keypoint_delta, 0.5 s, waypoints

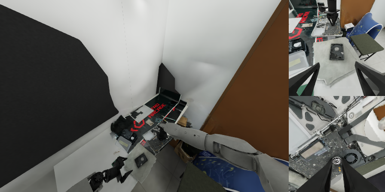R 172 837 448, -1 100 1, 100 1 5, 23. L -117 760 217, 74 47 49, 55 0 -83, 86. Base. Camera 870, 0 55 83, 100 0 0

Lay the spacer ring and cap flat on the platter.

R507485500507501497497500496 L500500500502500496498500504 B500500500
